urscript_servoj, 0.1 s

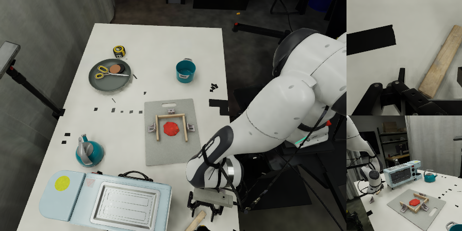R joints 17 37 11 -125 115 150 20, 466 331 27, 20 68 -70, 95 -30 -1, 74. Camera 585 343 930, -4 -48 -88, -100 8 0
servoj([0.2918, 0.6437, 0.1896, -2.1761, 2.0158, 2.6254, 0.3537])
rq_move(42)

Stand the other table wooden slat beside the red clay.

servoj([0.3043, 0.6808, 0.1859, -2.1409, 2.0382, 2.6409, 0.3289])
rq_move(43)
